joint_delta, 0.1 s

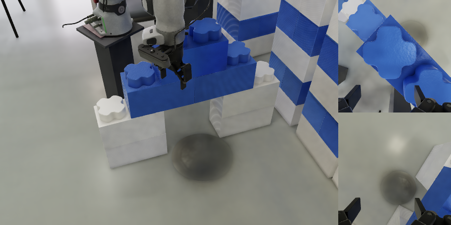R joints -1 22 -16 -123 10 144 63, 547 -468 634, 0 0 -100, -100 -5 0, 88. L joints -41 10 -12 -121 3 130 -75, 344 -146 741, 1 1 -100, 32 -95 0, 88. Camera 1220 -1088 1367, -54 48 -69, 69 72 -5

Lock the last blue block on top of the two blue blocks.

R500500500500500500500499 L507498495503492493511499
